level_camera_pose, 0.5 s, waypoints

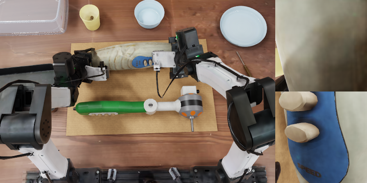R 120 854 413, -22 83 51, -6 -54 84, 96. L -175 866 410, 34 54 77, 2 82 -58, 65. Camera 917, -1 95 31, 100 1 0
R530714353478583551494446584096 L456716353534554577502582442065

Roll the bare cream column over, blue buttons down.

R529713356478595520496479598096 L455717352534554577503581441024
